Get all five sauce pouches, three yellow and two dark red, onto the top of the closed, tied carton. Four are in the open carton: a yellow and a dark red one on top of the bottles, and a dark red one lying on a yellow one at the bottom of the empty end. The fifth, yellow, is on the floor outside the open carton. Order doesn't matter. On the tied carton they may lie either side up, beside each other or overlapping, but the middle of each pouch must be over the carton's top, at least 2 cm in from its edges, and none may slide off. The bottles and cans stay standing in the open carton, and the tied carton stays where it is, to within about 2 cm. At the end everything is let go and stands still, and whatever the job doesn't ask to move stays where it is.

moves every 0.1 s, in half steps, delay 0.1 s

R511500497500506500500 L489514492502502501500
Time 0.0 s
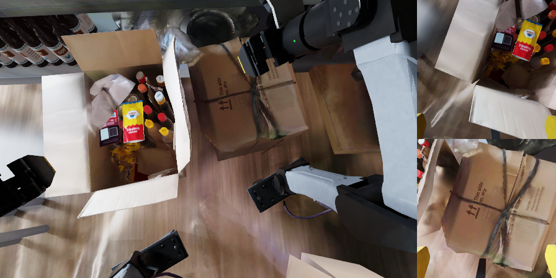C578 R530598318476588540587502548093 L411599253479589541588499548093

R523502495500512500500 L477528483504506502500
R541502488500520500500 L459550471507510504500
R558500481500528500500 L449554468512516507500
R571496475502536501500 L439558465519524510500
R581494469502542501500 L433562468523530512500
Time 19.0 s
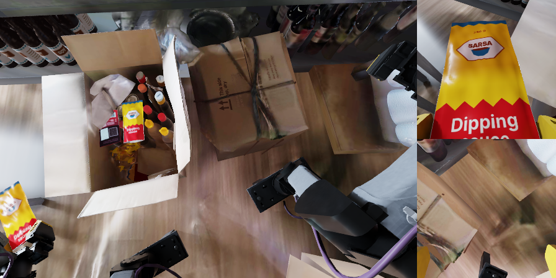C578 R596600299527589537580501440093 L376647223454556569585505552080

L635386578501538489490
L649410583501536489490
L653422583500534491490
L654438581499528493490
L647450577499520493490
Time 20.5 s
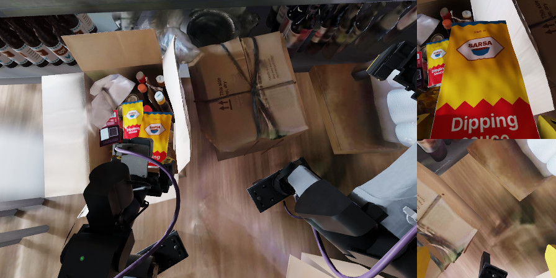C578 R596600299527589537580501440093 L464633269507572569599502488080

L607424631543496496490
L617432632542502493490
L621450629540504490490
L626460625538508489490
L628468624539512487490
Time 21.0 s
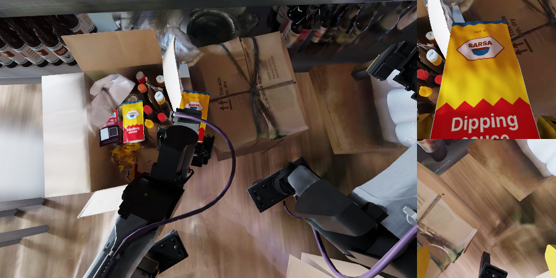C578 R596600299527589537580501440093 L488637287513570570597504478080

L631472623540514485490
L634480623538518484490
L637488620539522482490
L641494617537526482490
L644498612537530482490
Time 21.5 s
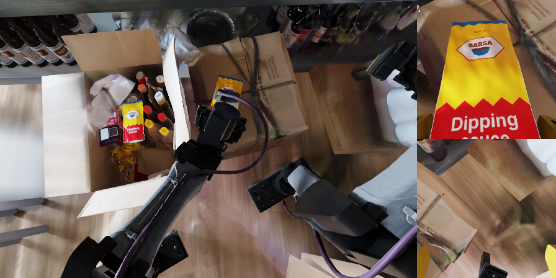C578 R596600299527589537580501440093 L511650304523567570594503466080

L648500610536532481490
L651500607536532481490
L636502594535530482490
L616504579532526483490
L580504557528518486490
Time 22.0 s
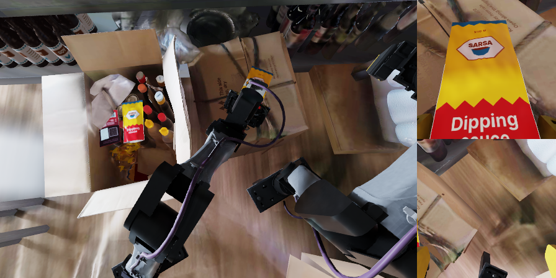C578 R596600299527589537580501440093 L534667320539562568587500450080

L556502544527512487490
L536494531524506490490
L529498522520504493490
L523500517515504492490
L521500516515504494490
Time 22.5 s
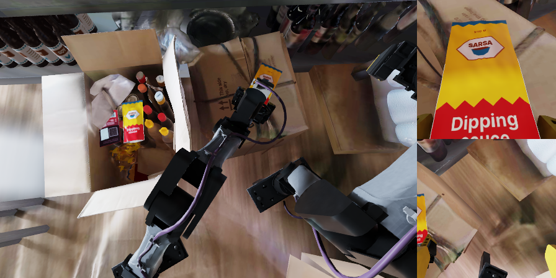C578 R596600299527589537580501440093 L541671325545556570584500446080

L518500512511504497490
L518500510511504497490
L518500510509504496515
L518498510508504498515
L516498509508502498511
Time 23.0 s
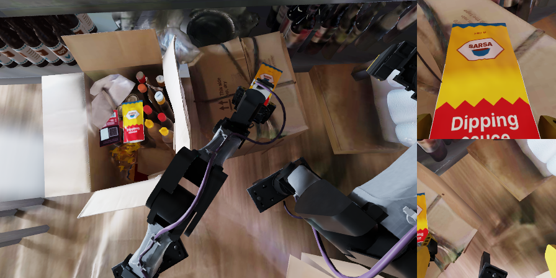C578 R596600299527589537580501440093 L541672326546554571584500446087

L512496511508502498500
L512496511508502498500
L512496511508502498500
L512496511508502498500
L512496511508502498500
L510498507507502499500
L507498504
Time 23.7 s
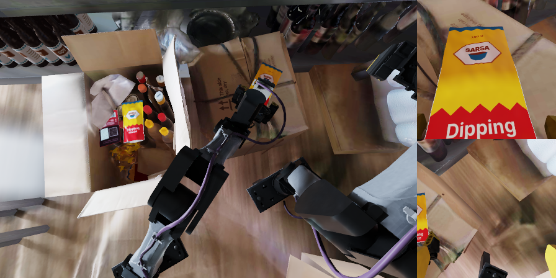C578 R596600299527589537580501440093 L542672327547552571584500445093

L504498500
L504498500
L504498500
L504498500
L503498499
L503498499
L503498499
hold
L503498499
L503498499
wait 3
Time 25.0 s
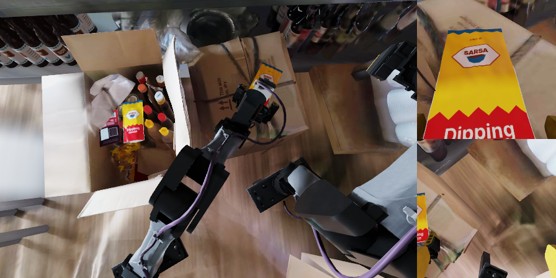C578 R596600299527589537580501440093 L543672327548551572583501444093

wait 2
L499478502
L499456502
L489422499499496502500
L479388498497494501500
L445358493494488503500
L416336491494480503500
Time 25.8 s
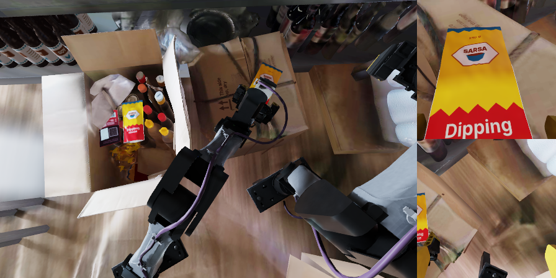C578 R596600299527589537580501440093 L542669326547554570583501444093

L388338489491474504500
L360368486485468508500
L338408480475464512500
L330438469469462515500
L329456459466464516500
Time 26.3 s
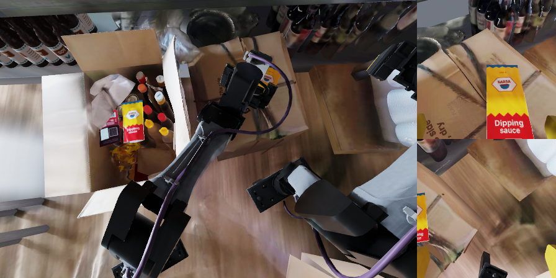C578 R596600299527589537580501440093 L528638327539553575588501453093

L329458455469466515500
L325462453471468512500
L321466453474468511500
L321484448473470508500
L326500444474474506500
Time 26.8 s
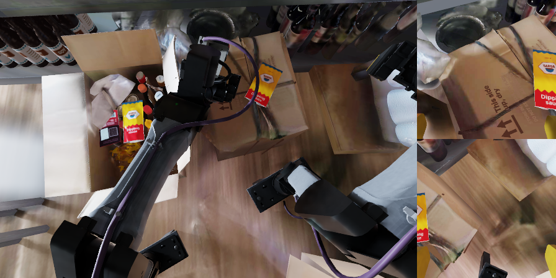C578 R596600299527589537580501440093 L499629325522564574595502470093

L332520441474476506500
L341528441475480505500
L352542441474480502500
L360550443475482500500
L371564444476482498500
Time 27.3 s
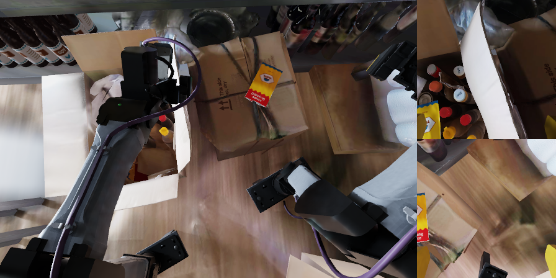C578 R596600299527589537580501440093 L467634321506573568599503488093

L379572446479482498500
L391586450479482498500
L398598458481482497500
L402608467481482497500
L403622470481480494500
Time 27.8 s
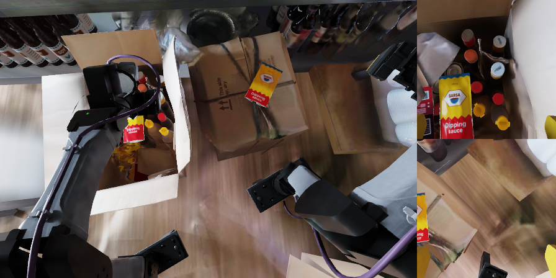C578 R596600299527589537580501440093 L444648315497580560600502502093

L413618471482482495500
L423610474487484495500
L447598485491490495500
L464592492493494496500
L480580496496498495500
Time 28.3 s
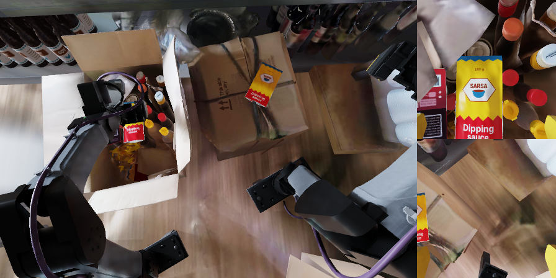C578 R596600299527589537580501440093 L429669314492585552599502513093

L488570496
L489552494
L490540493
L491526488
L491516484
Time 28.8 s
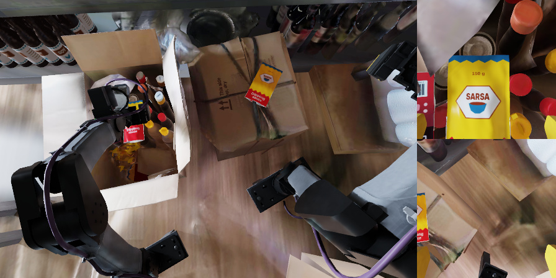C578 R596600299527589537580501440093 L428681316492585551599502512093

L492512482496496495500
L491510479495496497500
L492512477495496497500
L493512476493496496500
L493512476493496496500
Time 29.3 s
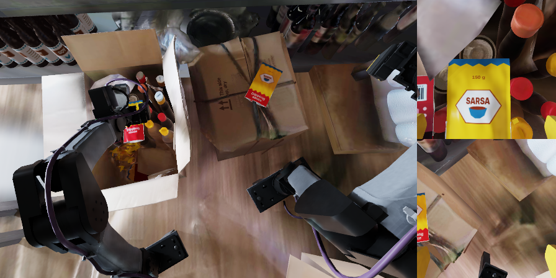C578 R596600299527589537580501440093 L428681317492585553599502513093

L493514476493496496500
L493514476493496496500
L493514476493496496500
L493514476493496496500
L494514474493496496500
L494514474493496496500
L495512477493498496500
L496508482495498497500
L498506483495498497500
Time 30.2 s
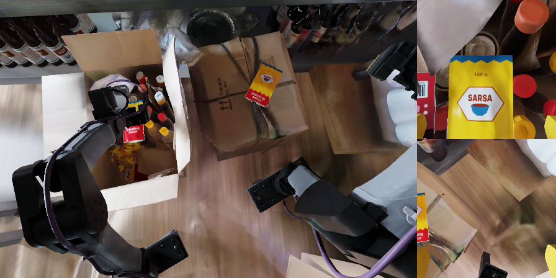C578 R596600299527589537580501440093 L427681316492585552599502513093

L498506483495498497500
L498506483495498497500
L498506483495498497500
L498506483495498497500
L500506484495498497500
L500504487
L502502492
L504500493
L504500493
L502512492
L500522491
L501540494
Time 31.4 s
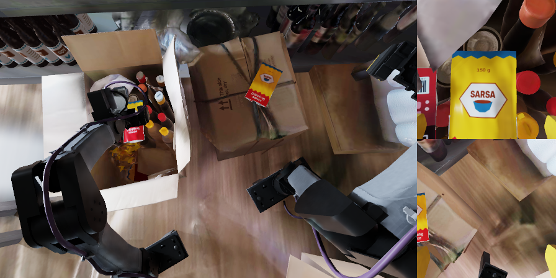C578 R596600299527589537580501440093 L426682315492586551599502514093

L498556499
L499558506
L499548511
L499528515
L496516520507502499500
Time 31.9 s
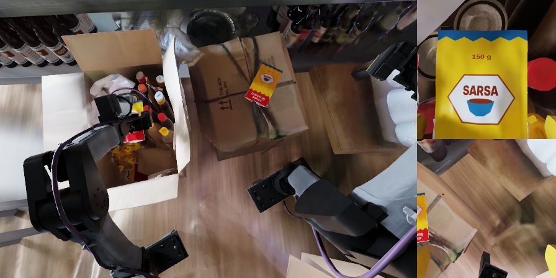C578 R596600299527589537580501440093 L427692313492588547599501514093

L498508521507502499500
L496506520507502499500
L498506517
L499506515
L495506513503502499492
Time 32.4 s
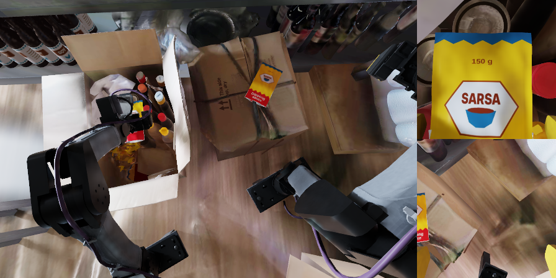C578 R596600299527589537580501440093 L426694314492587549599501514093

L493506512503502499492
L493504512501502498484
L495504513503502499484
L500504513501502498484
L500502513503502499484
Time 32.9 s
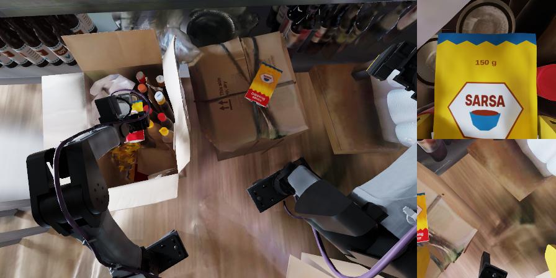C578 R596600299527589537580501440093 L425694315492587549599501515078

L500502513501502498492
L500502513501502498492
L500490509501502498492
L502478505
L502450496
L504420488
L504422488
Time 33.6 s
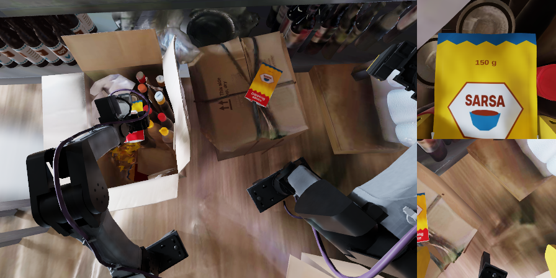C578 R596600299527589537580501440093 L425694314493587549599500514077

L501428498
L499444511508502502490
L500460509506502501490
L500462509506502501490
L499460511508502502490
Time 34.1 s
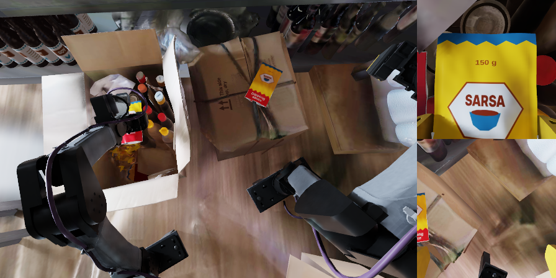C578 R596600299527589537580501440093 L426689312493588547599500515077

L499460511508502502490
L499460511508502502490
L499458511508502502490
L498458512508502502490
L498458512508502502490
L498458512508502502490
L498458512508502502490
L498458512508502502490
L498460512508502502490
L498468512508502502490
L498482508
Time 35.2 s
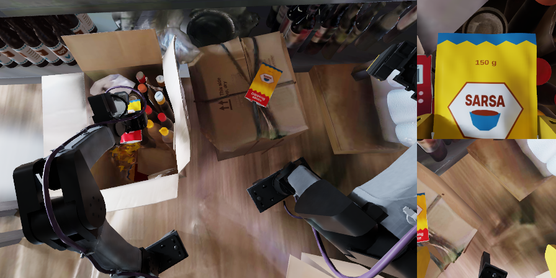C578 R596600299527589537580501440093 L426686313493587549599500514077

hold
hold
hold
L500504500
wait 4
L509484505
L519466508500502500490
L534432514502504501490
L544398524504506502490
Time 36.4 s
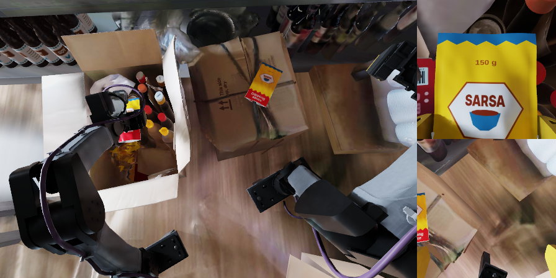C578 R596600299527589537580501440093 L426683312493587549599500513077

L560368537507508504490
L567350545510508503490
L568350539507506504490
L566358529503504504490
L571370525499502502490
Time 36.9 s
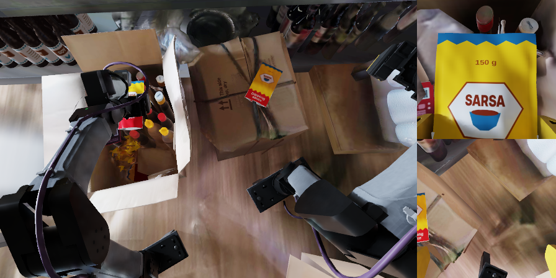C578 R596600299527589537580501440093 L437659319497584554600500505077

L577378521496502503490
L591388522498502504490
L600394522498502504490
L614416525500502504490
L619438528498502504490
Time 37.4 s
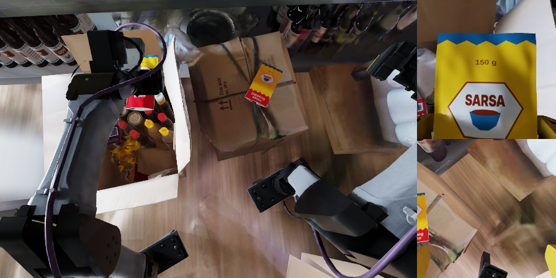C578 R596600299527589537580501440093 L455635326502582557600500497077

L625478534496502503490
L628516537493500505490
L628548540490500506490
L628558544493500505490
L622568552497500505490
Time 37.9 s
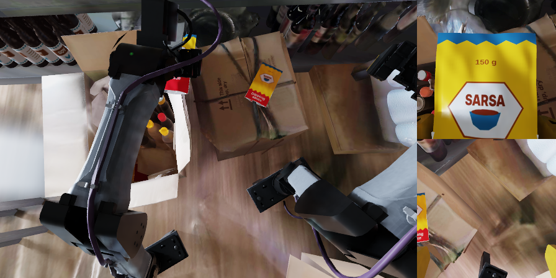C578 R596600299527589537580501440093 L482626333508580559599500487077

L612576558503500504490
L593600564504498505490
L577618567506500506490
L564630575510500503490
L558632582515500501490
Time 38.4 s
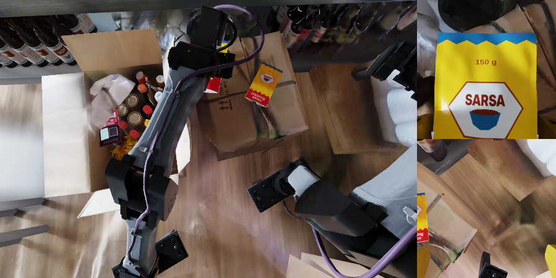C578 R596600299527589537580501440093 L502643340510582556598501480077

L548616579518500501490
L544600574519500499490
L535574565519500499490
L530558557519500499490
L524542547516500500490
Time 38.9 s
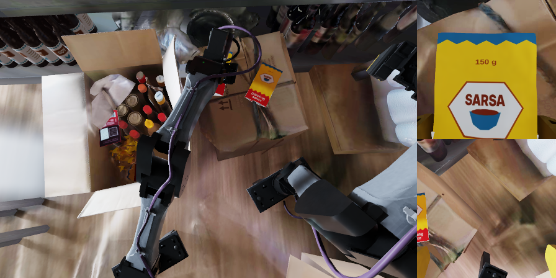C578 R596600299527589537580501440093 L506665348511582556598501480077

L522536539515500501490
L519530533513500500490
L515528526511498501490
L514526524511498501490
L513528523508498502490
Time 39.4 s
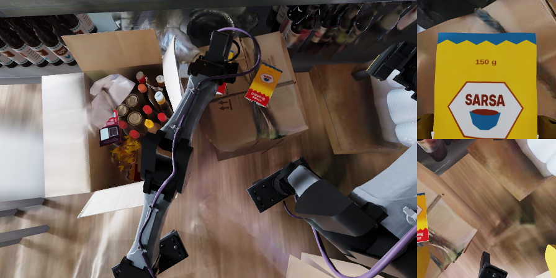C578 R596600299527589537580501440093 L507668352512580558598501479077

L514526521508498502515
L512528520508498502515
L511528517507498504511
L510530515505498503500
L509534512
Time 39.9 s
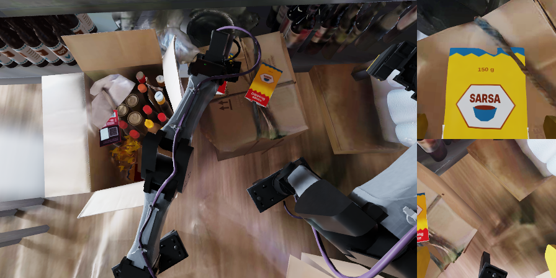C578 R596600299527589537580501440093 L508667353513579560598500479091

L509534512
L510534510
L509534509
L509534509
L509536509
L509536509
L509536509
L509536509
L509536509
L509536509
L509536509
L509536509
L509536509
L508536507
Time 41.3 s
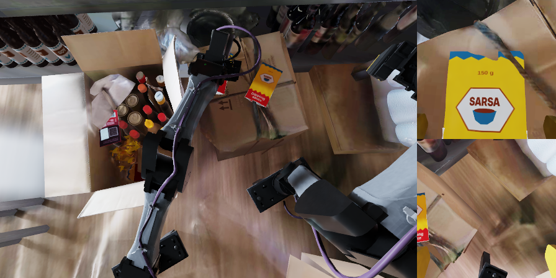C578 R596600299527589537580501440093 L508667354513578561598500479091

L507534504
L507534504
L506532501
L506524501
L506520501
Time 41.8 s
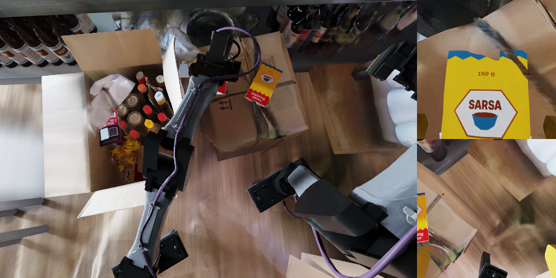C578 R596600299527589537580501440093 L508669354512578561598501479091

L506522501
L506522501
L506522501
L506522501
L506522501
L506522501
L506522501
L508500493
L509480487
L507446470499498506500
L505414453496496507500
L489382419492488511500
L477356399490480518500
L464352382487472520500
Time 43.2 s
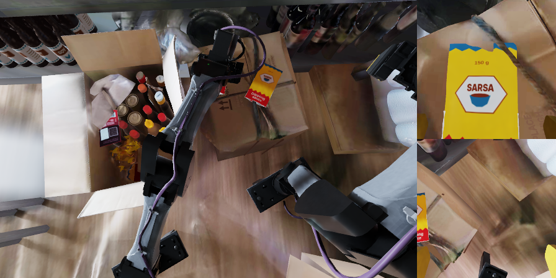C578 R596600299527589537580501440093 L508661348509580559598504480091

L453366377485468524500
L429400371475464530500
L404428366468460535500
L373448377465458540500
L353444389466458541500
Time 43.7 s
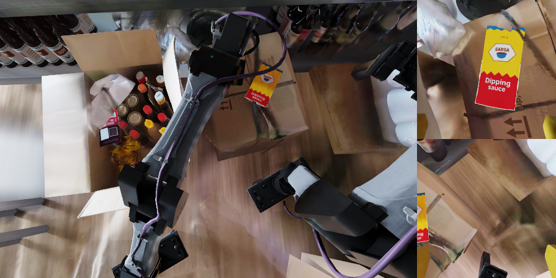C578 R596600299527589537580501440093 L502638331490584553599515494091

L337442407472460539500
L318440424476460539500
L305452435478460540500
L310466440477464542500
L320482437474468543500
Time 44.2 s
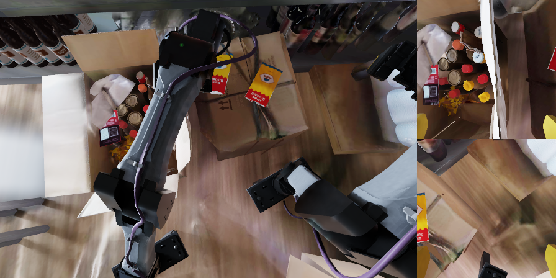C578 R596600299527589537580501440093 L475634321464587535593534511091

L329496433472472544500
L337518423466474545500
L342530421465476547500
L355544419465478547500
L366550425468480546500
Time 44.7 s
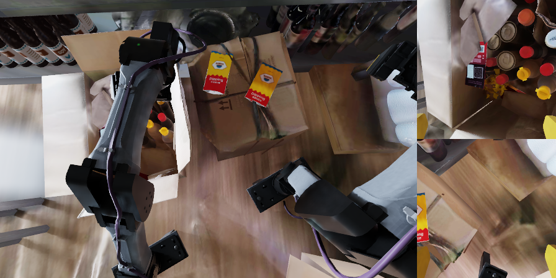C578 R596600299527589537580501440093 L445641312442580512581556519091

L379558430473482545500
L385564435476484544500
L402576442478486540500
L417582453480488537500
L441592466484492530500
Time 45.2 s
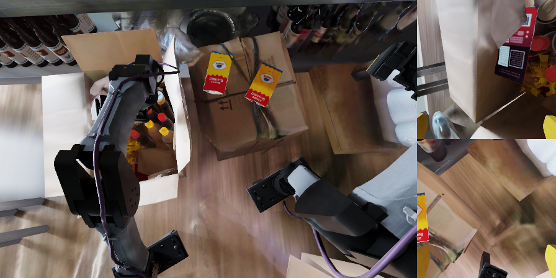C578 R596600299527589537580501440093 L425655301427568493566573518091

L460600469485494524500
L473588474488496518500
L480572478491498516500
L482554479492498514500
L484544475491496513500
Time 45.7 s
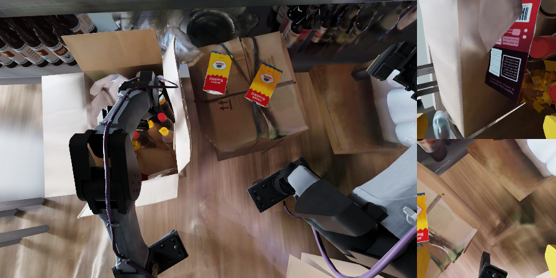C578 R596600299527589537580501440093 L420672300423563490561578517091

L483532473489496512500
L485522469486496513500
L483512468487496511500
L483508468486498513500
L483508468486498513500
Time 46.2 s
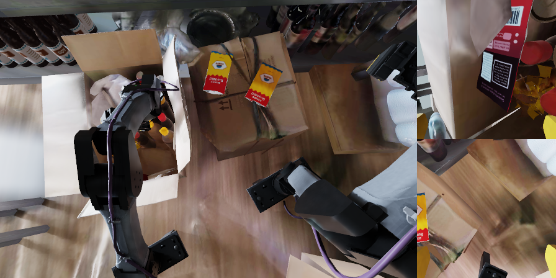C578 R596600299527589537580501440093 L420676301422562491560578518091

L484508466484498512500
L485510465483498511500
L485510465483498511500
L485508465483498511500
L485508465483498511500
L485508465483498511500
L485510465483498511500
L485510465483498511500
L487510466484496509500
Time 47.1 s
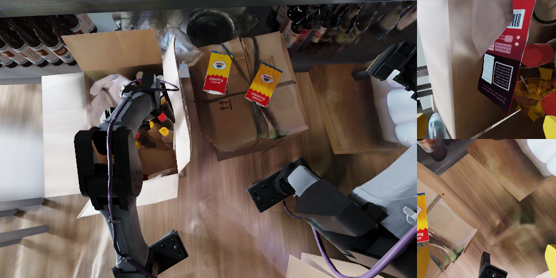C578 R596600299527589537580501440093 L420675301422561491559578518091

L487508466485496508500
L489508467485496508500
L489506467485498508500
L489506467485498508500
L489506467485498508500
L489504469485498508500
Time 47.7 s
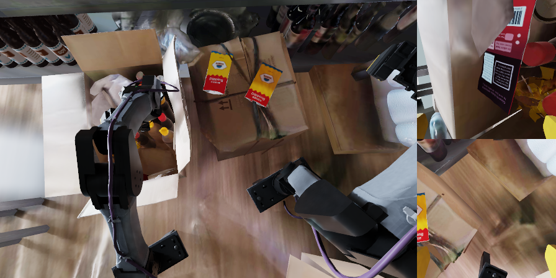C578 R596600299527589537580501440093 L420676301421561491559579518091

L489504469487498507500
L490504472487498507500
L492504473488498505500
L494502478490498506500
L494502478491498504500
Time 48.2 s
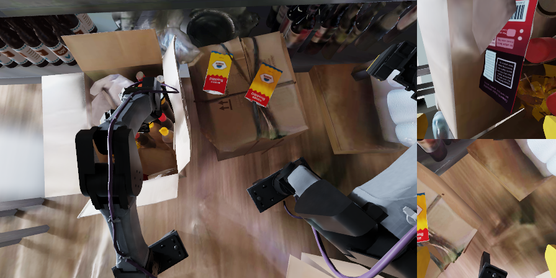C578 R596600299527589537580501440093 L419676300420560490558580517091

L490504476491506504500
L489508474490516506500
L486506476491530504500
L485488494500540504500
L484468516512546504500
L482460533519550503500
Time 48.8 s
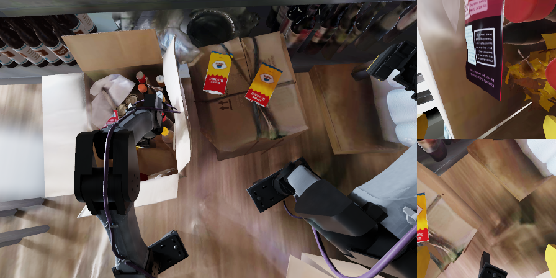C578 R596600299527589537580501440093 L418684289420559493559580499091

L487462541518538505500
L488470539516536504500
L491474538517538502500
L493476526515534501500
L493472530514534499500
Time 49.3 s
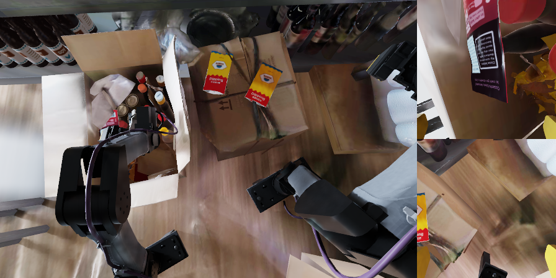C578 R596600299527589537580501440093 L416685288420558512557581486091

L497470539517534498500
L498470538517532498500
L500470534517528498500
L502468538517520498500
L505466537518514496500
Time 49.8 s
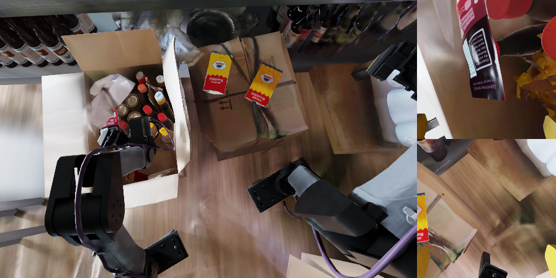C578 R596600299527589537580501440093 L414686288423558524554581477091

L504466534518510496500
L504468530516506495500
L503470524515506497500
L504470522514504496500
L502470522514504496500
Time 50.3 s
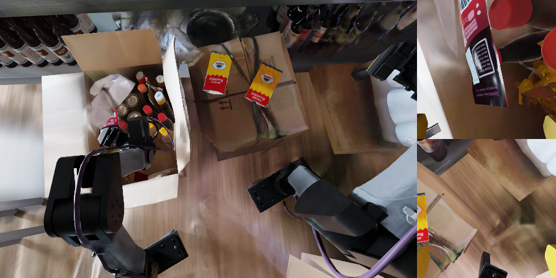C578 R596600299527589537580501440093 L414685289423558528553581476091

L502470522514504496500
L502470522514504496500
L502470522514504496500
L503470520514504496500
L502470522514504496500
L502474517513504498500
L502482513510504499500
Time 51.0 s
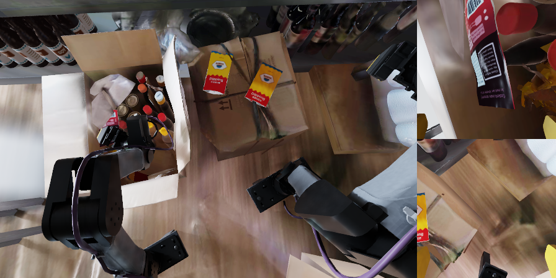C578 R596600299527589537580501440093 L414684291424558529554582478091

L503486511508502498500
L502486513508502498500
L502484513508502498500
L502484513508502498500
L502484513508502498500
L502484513508502498500
L502484513508502498500
L502486513508502498500
L501490510505502498500
